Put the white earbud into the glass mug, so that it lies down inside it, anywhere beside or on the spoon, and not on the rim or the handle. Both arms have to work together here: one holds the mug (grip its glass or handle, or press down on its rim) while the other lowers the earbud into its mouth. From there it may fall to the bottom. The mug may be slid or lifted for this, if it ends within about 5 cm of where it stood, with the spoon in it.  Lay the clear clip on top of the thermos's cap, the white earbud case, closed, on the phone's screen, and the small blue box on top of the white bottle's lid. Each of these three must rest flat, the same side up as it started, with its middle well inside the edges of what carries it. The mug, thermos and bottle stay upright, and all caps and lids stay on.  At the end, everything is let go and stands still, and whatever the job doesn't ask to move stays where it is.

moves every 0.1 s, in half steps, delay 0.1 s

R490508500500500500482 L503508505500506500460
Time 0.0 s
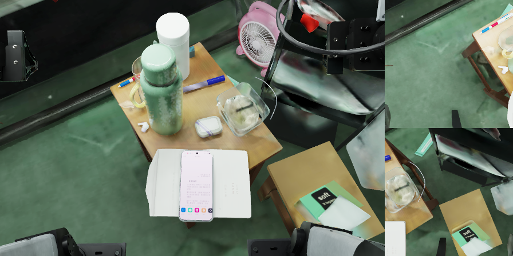C566 R563605327500589545600501498098 L425605326502589545600497501098

R480516498500500500482 L506516509500512498460
R454540497500500500490 L514540521501530494466
R434550496 L524556533501548492486
R416564494511506498500 L530574544504564489493
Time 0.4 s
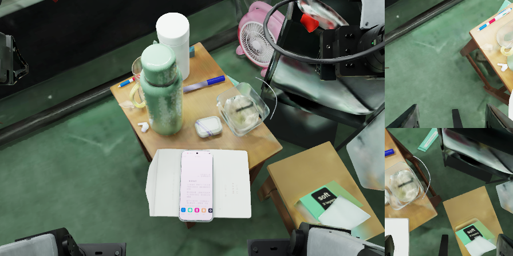C566 R557610327498591542600502501081 L426609327506590543600496494049

R411568500515512497500 L534580555508574487500
R410572503519518495500 L538586558513580486500
R411570510523524496500 L540584558517584483500
R412572512529528497500 L542584557522584482500
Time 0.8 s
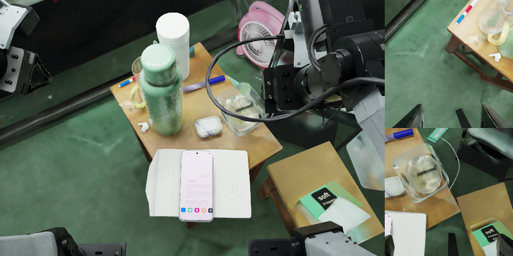C566 R539625323498591541600499506081 L431624333525590536592489463046

R414570514535530498500 L543584555526584480500
R414568514543532500500 L546586549528584479500
R412566516548534503500 L546588545531582477500
R413572518552534506500 L550590540533582476500
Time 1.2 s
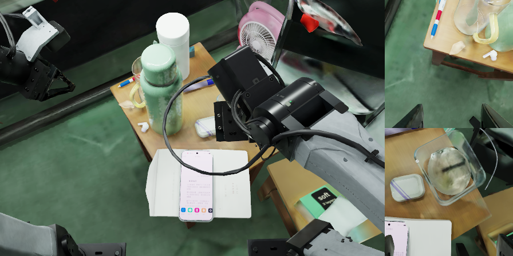C566 R523641319504587549600494503081 L436640341546585527570485430046

R415576521553532510500 L553592534533582476500
R427574529555532512500 L560590527535580474500
R436568537556530515500 L565590522535578474500
R458554549550528515500 L564576516533562478500
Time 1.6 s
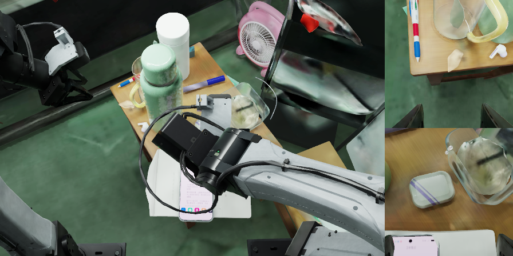C566 R509659317509578562600492495081 L441657346562577516537489408046

R475544556542522514500 L561564511528546481500
R488522555532518514500 L547538509521526484500
R491510547524512511500 L538528505511514486500
R500496535519510508500 L526516501504506489500
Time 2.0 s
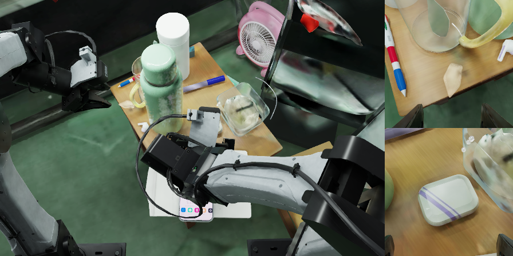C566 R505669322511569572599498487081 L449668348569572510515499401046

R504492523514506503500 L519508497500504488500
R508492514511504498500 L514502492496502489500
R510494510509504496500 L512502490496502489500
R515496507507504493500 L512502488494502489500
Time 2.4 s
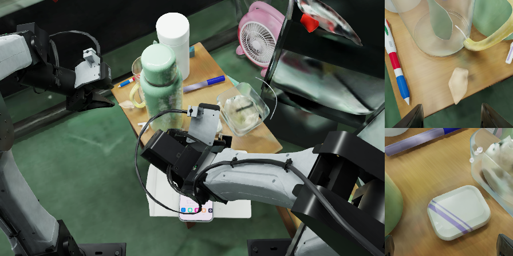C566 R503669325509566574599503485081 L450670350569571511513503401046

R515498507505504493500 L512502488494502489500
R515498505505504493500 L515502486492502488500
R515498505505504493500 L515502486492502490500
R515498505505504493500 L515500486492500490500
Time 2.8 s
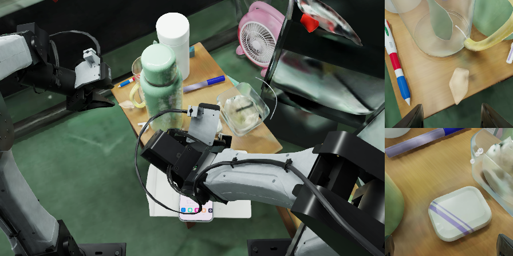C566 R503669325509566575599504485081 L450670350569571511513503401046

R515498505505504493500 L512500488492500490500
R515498505505504493500 L512500488492500490500
R513498505505504493500 L513500486492500490500
R509498504503502494500 L513500486492500490500
R507498503 L513500486492500490500
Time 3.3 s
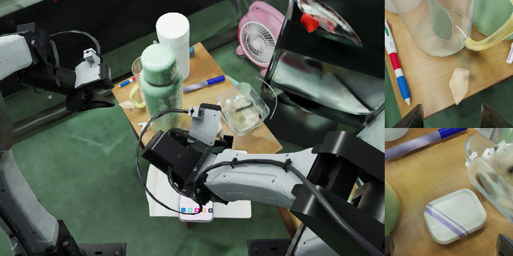C566 R504669325511564576599502484081 L450670350569571511513503401046

R504500503 L513500486492500490500
L513500486492500490500
L511500486494500491500
L508502487493500493500
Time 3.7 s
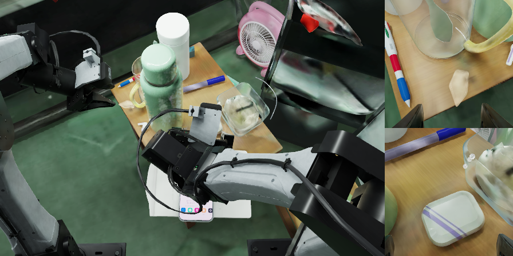C566 R505669325512564576599502484081 L451670350570570511513503401046

L506502491495500495500
L503502494
L503500494
L503502494
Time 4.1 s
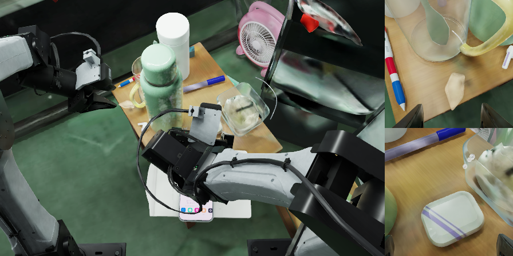C566 R505669326512564576599501483081 L451670349572569510513501401046

L503502494
L501502494
L501502494
R507504505500504500500 L507508495
R512510512502506500500 L513514496
R512516514502506500500 L521524498
R508516514 L526530503
R500510510 L523534506
R497502507 L521532510
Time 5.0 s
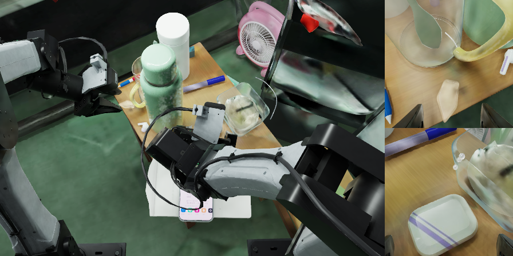C566 R507671327515564576598500480081 L455673347572569508511500401046

R495498503 L514526513
R496498501 L510518512
L506510511
L502504509
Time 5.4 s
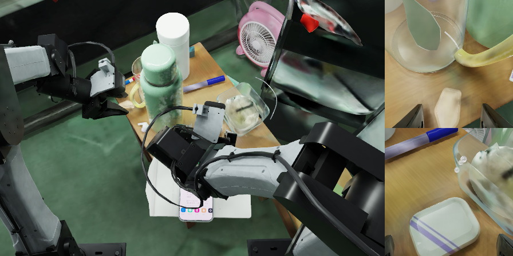C566 R507671328515563576598501480081 L457677348572569508512500401046

L501502506
L502502502
hold
hold
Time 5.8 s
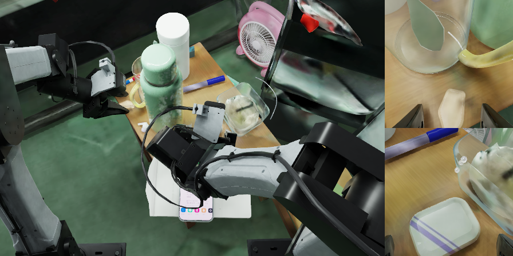C566 R507671328515563576598501480081 L457677349572569509512500401046

hold
hold
L504506503
L506510501
L504508501498500500463
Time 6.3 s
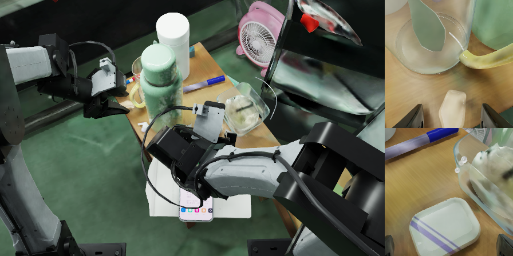C566 R507671328515563576598501480081 L458678349572569509513500401046

L502504500498500500463
L500500502500500500482
L499500504500500500490
L499500504500500500490
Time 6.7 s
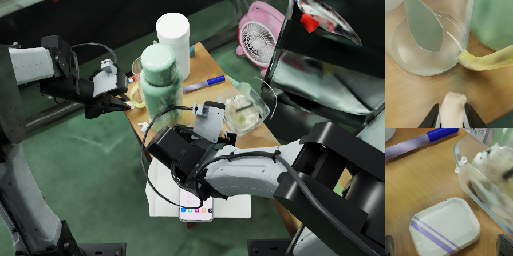C566 R507671328515563576598501480081 L458679349572568509512499401019

L497500504500500500490
R499510506 L499488506
R500520512 L498476510
R503530517 L497452514
R505540519 L498426522
